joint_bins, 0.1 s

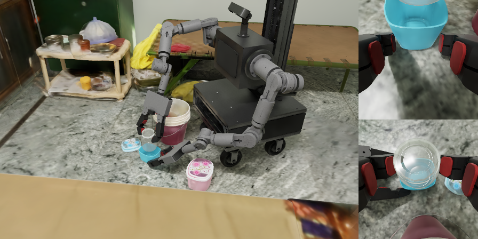R joints -8 88 139 65 -109 29 55, 562 -83 183, 41 22 -89, 50 -86 1, 70. L joints -100 -93 143 -61 -26 21 22, 521 -40 29, 39 -66 -64, -86 -51 0, 106. Camera 911 1474 1402, -28 -78 -56, -94 34 0

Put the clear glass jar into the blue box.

126 128 126 127 125 126 131 141 128 128 128 128 128 128 128 255
